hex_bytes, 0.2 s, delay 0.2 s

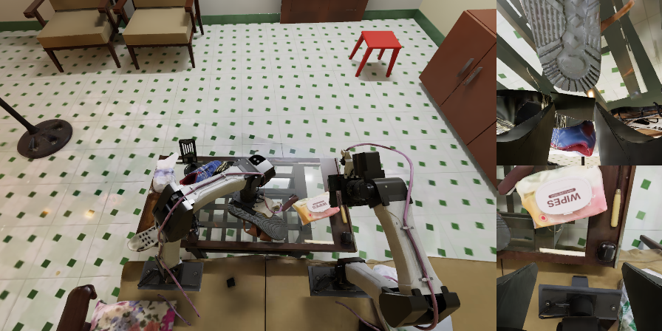R 309 723 339, -1 88 47, 100 -2 6, 87. L -47 838 388, -2 100 -1, -49 -1 -87, 39. Camera 1047, -2 83 56, 100 2 0

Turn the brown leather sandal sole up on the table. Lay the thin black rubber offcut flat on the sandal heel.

7FD7FC7FF7F48017FC0018058028027FD806800ADE
